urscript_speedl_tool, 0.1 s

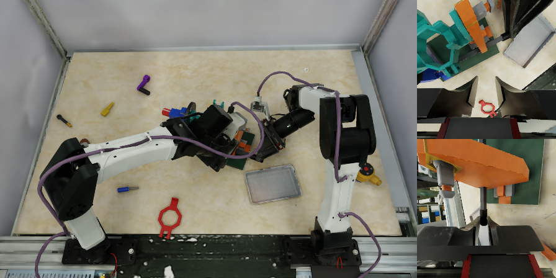R 118 903 442, -81 51 -27, 24 72 65, 18. L -4 855 411, 42 85 32, 68 -6 -73, 43. Camera 953, -3 87 49, 100 4 0

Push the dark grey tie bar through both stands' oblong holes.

speedl(in_tool([0.013, 0.004, 0.001, 0.01, -0.02, -0.04]), a=5) # right
rq_move(255) # right
speedl(in_tool([0.000, 0.000, 0.000, 0.00, 0.00, 0.00]), a=5) # left
rq_move(125) # left
